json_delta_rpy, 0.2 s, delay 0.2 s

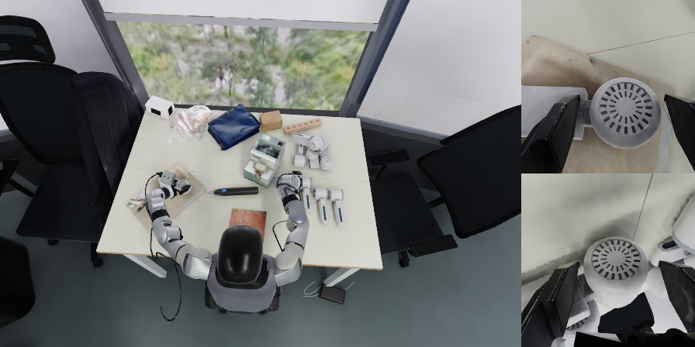R 433 -213 38, 45 -41 -79, 88 5 47, 66. L 380 306 59, 72 -39 -58, -36 -92 17, 67. Camera -177 -44 1176, 49 1 -87, 6 -100 2

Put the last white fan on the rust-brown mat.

{"right": {"position": {"x": -2.1, "y": 4.3, "z": 3.9}}, "left": {"position": {"x": 0.0, "y": -0.5, "z": 4.0}, "rotation": {"roll": 0.2, "pitch": 0.2, "yaw": -0.2}, "grip": 0.18}}
